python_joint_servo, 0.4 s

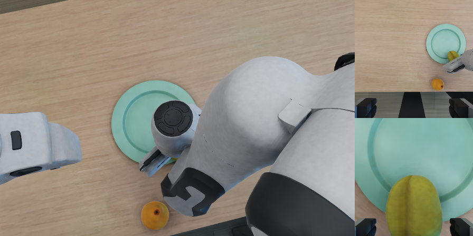R joints 30 38 2 -139 -11 176 59, 366 11 67, -1 0 -100, 50 -87 -1, 78. L joints 0 -38 0 -159 -1 120 45, 326 249 417, -3 -1 -100, 0 -100 1, 78. Camera 221 38 913, 25 -6 -97, -23 -97 0
right.servo_j([0.528, 0.664, 0.042, -2.418, -0.200, 3.066, 1.029])
right.gripper.move(0.078)
left.servo_j([-0.008, -0.658, 0.001, -2.773, -0.009, 2.090, 0.789])
left.gripper.move(0.078)

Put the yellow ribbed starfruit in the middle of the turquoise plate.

right.servo_j([0.559, 0.724, 0.013, -2.378, -0.204, 3.108, 1.036])
